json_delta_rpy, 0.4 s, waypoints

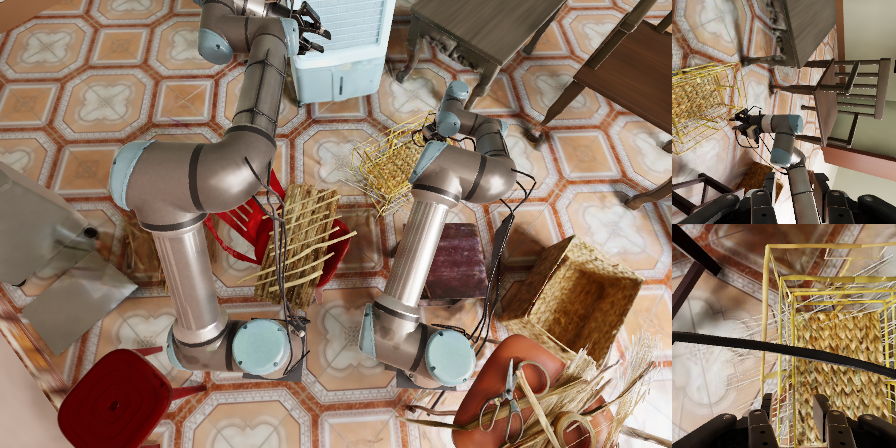R 799 -310 298, -15 4 -99, 82 57 -10, 40. L 769 124 818, 12 -86 -49, 18 -47 87, 37. Camera -22 58 1471, 38 0 -93, 6 -100 2

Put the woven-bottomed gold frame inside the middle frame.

{"done": true}
